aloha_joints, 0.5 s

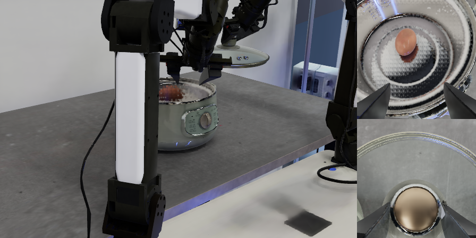R joints 0 84 84 -47 -1 0, 407 -307 234, 64 -1 -77, -1 -100 0, 45. L joints -61 98 86 -41 -24 -19, 284 -49 183, 59 -27 -76, -51 -85 -9, 51. Camera -471 596 457, 73 -59 -35, -63 -78 0
[-1.069, 1.709, 1.493, -0.708, -0.412, -0.333, 0.58, -0.009, 1.466, 1.462, -0.817, -0.013, -0.003, 0.51]

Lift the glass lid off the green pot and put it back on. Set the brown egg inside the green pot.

[-1.453, 1.920, 1.320, -0.548, -1.155, -1.075, 0.43, 0.330, 1.479, 1.488, -0.795, 0.018, 0.013, 0.00]
